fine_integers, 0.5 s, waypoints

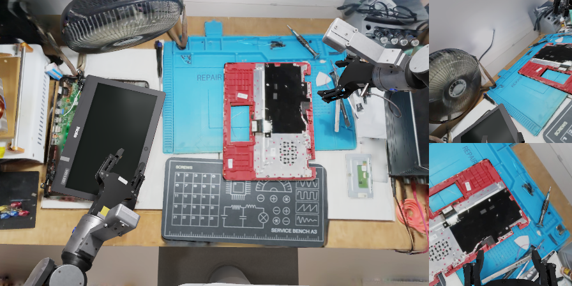R 492 -193 137, 26 40 -88, 86 -52 2, 70. L 302 232 131, 88 -31 -36, -46 -75 -48, 44. Camera 163 52 987, 21 1 -98, 2 -100 0
49206,-19292,13669,-24760,-14036,-6342,7040,30161,23153,13085,-22638,10583,-17041,4434

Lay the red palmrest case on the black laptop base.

52370,-18026,11394,-22105,-21830,-3035,7040,18812,21372,10862,-17649,14090,-16688,3498
